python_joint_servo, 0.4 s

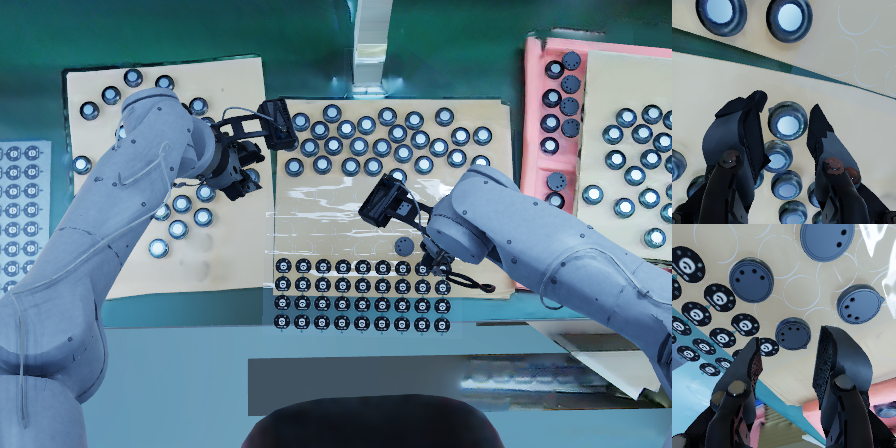R joints -17 -57 -7 -81 -20 -1 65, 413 -138 41, 2 7 -100, 83 -56 -2, 39. L joints 19 -76 0 -31 36 -49 -29, 521 137 28, 3 -37 -93, -95 -29 8, 27. Camera 192 12 1292, 20 0 -98, -1 -100 0
right.servo_j([-0.292, -1.003, -0.116, -1.415, -0.350, -0.012, 1.131])
right.gripper.move(0.039)
left.servo_j([0.333, -1.330, 0.008, -0.543, 0.624, -0.862, -0.509])
left.gripper.move(0.027)

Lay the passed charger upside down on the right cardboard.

right.servo_j([-0.302, -0.817, -0.056, -1.573, -0.328, -0.111, 0.956])
right.gripper.move(0.040)
left.servo_j([0.324, -1.360, -0.101, -0.382, 0.266, -1.001, -0.731])
left.gripper.move(0.014)
